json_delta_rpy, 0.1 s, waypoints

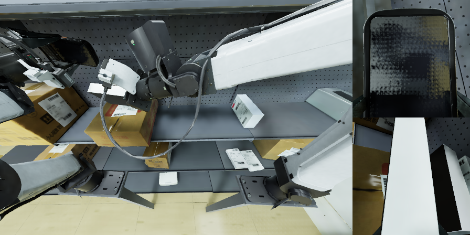R 198 177 244, 39 82 -41, 84 -14 52, 26. L 254 348 357, 85 -51 13, 24 17 -96, 71. Camera -79 3 417, 71 4 -70, 4 -100 -2

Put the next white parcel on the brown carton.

{"right": {"position": {"x": 28.0, "y": 44.5, "z": -20.0}, "rotation": {"roll": 8.1, "pitch": 15.5, "yaw": 1.3}, "grip": 0.11}, "left": {"position": {"x": 2.6, "y": 4.8, "z": -5.3}, "rotation": {"roll": -2.7, "pitch": 2.0, "yaw": -0.2}, "grip": 0.50}}
